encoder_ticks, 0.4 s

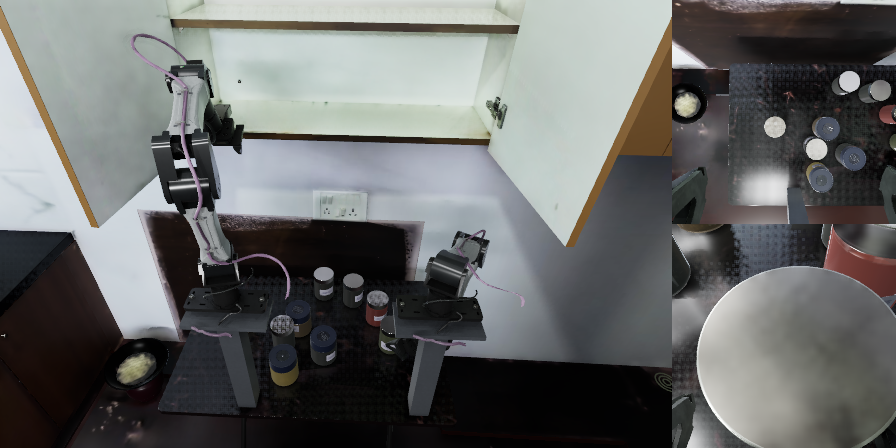R joints -29 201 59 63 -55 -76, 187 -207 82, 49 67 -56, 80 -60 -2, 90. L joints 13 74 90 -79 7 10, 273 304 710, 48 -1 -87, 2 -100 2, 90. Camera -650 -41 1141, 81 4 -58, 5 -100 0
1717,4340,2715,2770,1419,1185,90,2200,2885,3074,1154,2128,2167,90

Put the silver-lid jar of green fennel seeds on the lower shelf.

1795,4360,2732,2910,1456,1347,90,2200,2885,3074,1154,2128,2167,90
